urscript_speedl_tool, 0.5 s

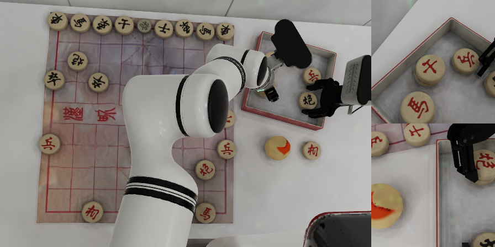R 410 848 213, -41 91 10, 25 0 97, 57. L 292 830 247, 38 91 18, 43 0 -90, 57. Camera 870, 11 98 17, 99 -11 0

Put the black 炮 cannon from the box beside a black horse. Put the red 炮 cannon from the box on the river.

speedl(in_tool([0.000, 0.001, -0.002, 0.00, 0.00, 0.00]), a=5) # right
rq_move(17) # right
speedl(in_tool([-0.001, 0.000, -0.001, 0.00, 0.00, 0.00]), a=5) # left
rq_move(15) # left
